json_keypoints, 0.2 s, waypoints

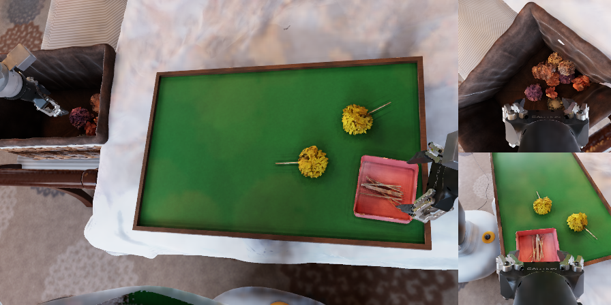R 360 -238 161, 4 48 -88, 100 -10 -1, 82. L 458 654 55, 16 15 -97, -53 -82 -22, 81. Camera 177 -186 914, 23 34 -91, 23 -93 -28
{"right": {"points": [355.7, -295.3, 266.6, 309.9, -232.8, 161.9, 411.0, -242.6, 161.0]}, "left": {"points": [439.1, 635.4, 172.0, 431.6, 612.3, 44.0, 485.2, 695.6, 66.0]}}

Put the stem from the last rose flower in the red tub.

{"right": {"points": [362.2, -307.6, 293.8, 312.9, -243.0, 189.8, 422.5, -253.6, 189.5]}, "left": {"points": [431.3, 630.4, 222.4, 423.7, 606.0, 94.5, 476.4, 690.4, 115.8]}}
